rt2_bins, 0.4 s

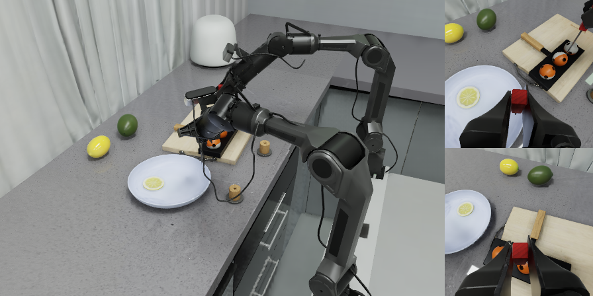R 419 -110 179, 65 33 -68, 39 -92 -6, 13. L 391 84 162, 54 -51 -68, -69 -72 -1, 13. Camera -17 925 747, 32 -77 -56, -92 -38 0

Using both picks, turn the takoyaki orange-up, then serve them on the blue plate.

0 129 126 127 128 130 127 255 128 128 128 128 128 128 255
